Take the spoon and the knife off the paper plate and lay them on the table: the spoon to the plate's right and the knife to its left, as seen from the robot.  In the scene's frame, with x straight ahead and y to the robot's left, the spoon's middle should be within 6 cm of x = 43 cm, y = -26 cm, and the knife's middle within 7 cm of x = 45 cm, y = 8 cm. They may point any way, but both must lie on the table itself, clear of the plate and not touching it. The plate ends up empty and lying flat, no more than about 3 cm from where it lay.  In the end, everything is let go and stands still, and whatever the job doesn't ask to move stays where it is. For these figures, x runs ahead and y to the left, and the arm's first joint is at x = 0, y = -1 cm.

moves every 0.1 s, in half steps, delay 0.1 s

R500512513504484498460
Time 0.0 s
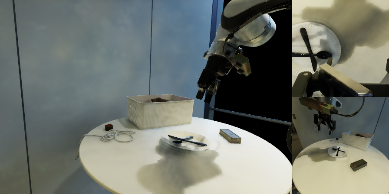C509 R552528397468594492439473425087e630470297

R498524528506468495460
R498536541510454493460
R498540555511448490460
R499540561513446489466
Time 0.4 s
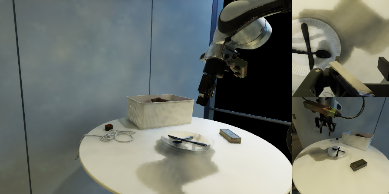C509 R552532399470595490450476417061e630469301

R500538564514444488475
R500536564514444488485
R500534564514442488494
R500532564514442488500
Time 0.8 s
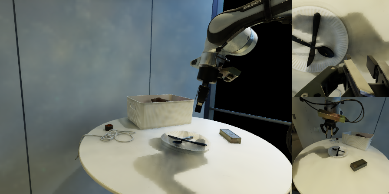C509 R551539406477597489474483405032e627465310

R501534566514442488500
R501534566514444488500
R501534566513444489500
R500534564513444489500
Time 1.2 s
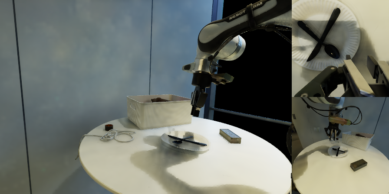C509 R551544413484598489501489401032e622462318

R500534564515442490500
R499534567515442490500
R500534564515442490500
R500522551512460492500
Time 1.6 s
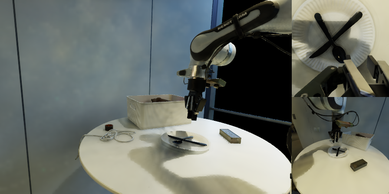C509 R550551420491599492528494404032e617460324

R501520548509462491500
R502516546510464493500
R502516546510464493500
R502510537508474494500
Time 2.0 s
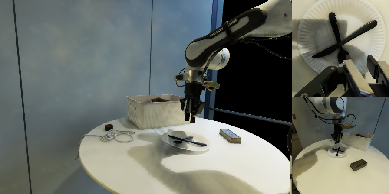C509 R550555425495600494545497411032e613459329

R502508532508476494500
R502506532509478496500
R502506532509478496500
R502506530507480496500
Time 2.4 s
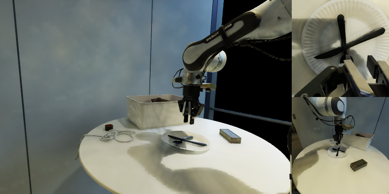C509 R550557428498600496555498416032e611459331

R502508530507480496500
R502508530507480496500
R502504528506484495500
R503500521505488496500
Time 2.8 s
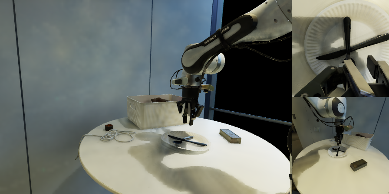C509 R550559430499600498562499421032e610459332

R503496519504492498500
R502494517504494498500
R503492516
R503492514
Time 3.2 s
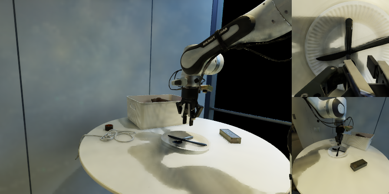C509 R550559431500600498564499423032e609459333

R502494513
R502496508
R500500504
hold
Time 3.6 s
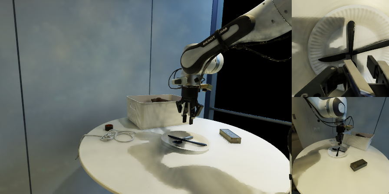C509 R550558433500600500565500424032e609459333

hold
hold
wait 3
R505522506
R511546513
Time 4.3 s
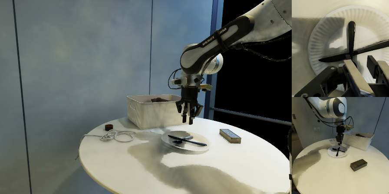C509 R550559433500600500565500424032e608459334

R512568514
R511580508
R505574502
R498564496
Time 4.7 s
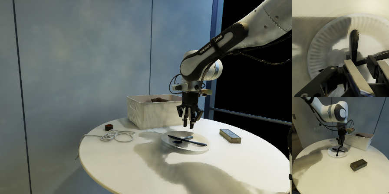C509 R553566436502600501565500424032e605459336

R494552492
R490542489496502506500
R489536487496502506500
R491532487497502508500
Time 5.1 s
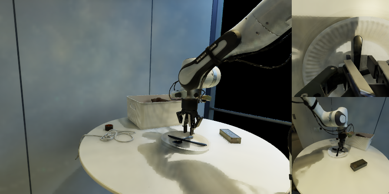C509 R553573437503600502566499425032e601459339

R491530487497502508500
R492522484495502509500
R492522484495502507500
R490520485495502507500
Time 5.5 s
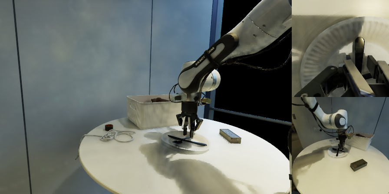C509 R553576438503600502566499425032e599459340

R490520485496502506500
R490520485496502506500
R490518485496504506500
R490514485495504507500
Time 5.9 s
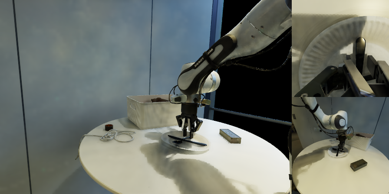C509 R553578437503600502566499425032e598459340

R491510487495504507500
R493508486497504508500
R493508486497502508500
R493508486496502506500
